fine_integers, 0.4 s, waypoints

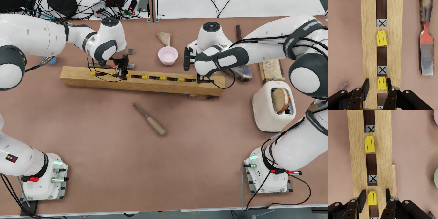R 433 -235 114, -1 -1 -100, 99 -12 0, 40. L 466 161 110, -3 0 -100, 99 -12 -3, 37. Camera -200 -24 1073, 43 -2 -90, -3 -100 1
43328,-23466,11393,23430,20855,-182,4041,46613,16147,11042,-23324,-20748,339,3734

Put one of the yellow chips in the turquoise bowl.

43002,-23749,11218,23466,20781,-59,4045,47321,15884,10080,-23440,-20860,5,3703
